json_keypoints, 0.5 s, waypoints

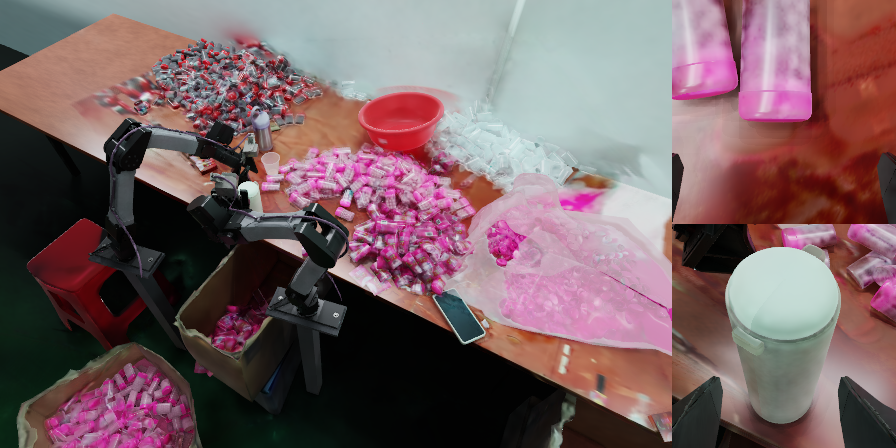R 172 -43 212, 96 22 -17, 22 -97 1, 49. L 406 42 56, 24 -76 -60, -95 -30 0, 82. Camera -550 -580 1155, 60 19 -78, 31 -95 0
{"right": {"points": [56.4, -69.2, 232.5, 163.9, -9.4, 211.1, 179.3, -76.5, 212.0]}, "left": {"points": [377.4, 133.9, 128.6, 356.7, 27.1, 56.5, 454.5, 57.5, 56.1]}}

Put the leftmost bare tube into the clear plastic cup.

{"right": {"points": [56.5, -69.3, 232.4, 163.8, -8.9, 211.0, 179.6, -77.3, 211.9]}, "left": {"points": [387.9, 109.3, 92.3, 380.4, 6.2, 21.0, 451.2, 28.0, 20.6]}}
